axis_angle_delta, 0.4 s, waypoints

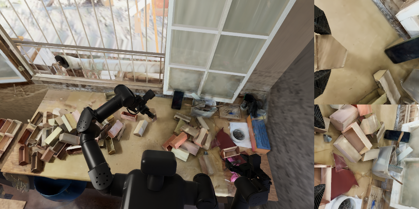R 263 -448 188, 75 30 -59, 36 -93 -2, 95. L 544 76 144, 32 -37 -87, -76 -65 0, 60. Camera -161 -2 1272, 57 3 -82, 9 -100 3

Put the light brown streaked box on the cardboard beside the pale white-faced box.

left position: 3.6 6.1 -1.6; rotation: 0.57 0.47 -0.67 6.2; gripper: 1.9
